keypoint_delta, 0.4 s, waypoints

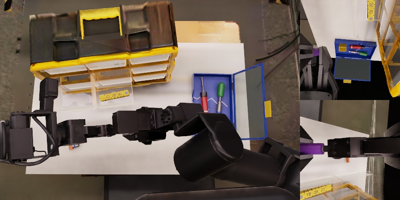R -57 713 52, -60 80 -7, -10 1 100, 18. L -108 679 46, 78 62 10, 62 -78 7, 7. Camera 975, 0 98 18, 100 0 0

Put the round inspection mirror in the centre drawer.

R497496500498500517501500481 L502500499511487500491512498
